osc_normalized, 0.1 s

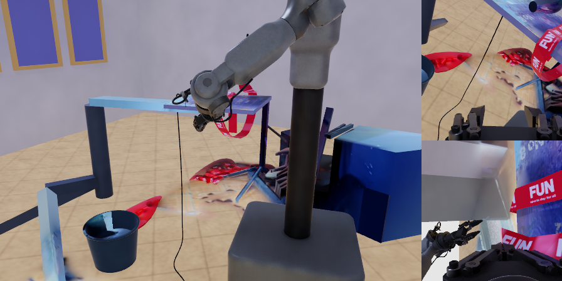R 270 81 116, 18 89 -42, -3 -42 -91, 2. L 297 488 -3, 30 -79 -53, -71 -56 42, 57. Camera -26 1502 277, 28 -91 -30, -96 -29 -1

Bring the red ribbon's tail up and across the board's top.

[0.012, 0.137, -0.027, -0.016, 0.005, 0.006, 1.00, 0.000, 0.000, 0.000, 0.000, 0.000, 0.000, -0.29]
